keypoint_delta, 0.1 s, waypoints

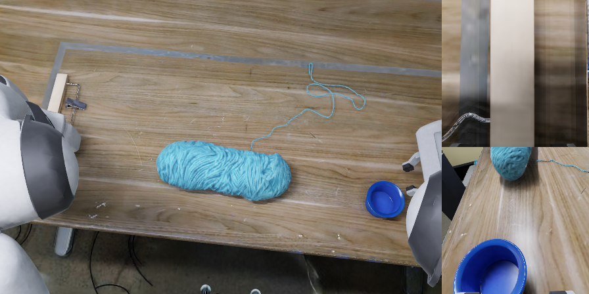R 401 954 308, -64 76 -12, 9 23 97, 45. L -414 1020 406, 0 100 1, 100 0 -10, 48. Camera 1040, 0 93 37, 100 0 0

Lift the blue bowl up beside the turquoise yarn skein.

R474533500502501497504503506 L501493498495501500504501499
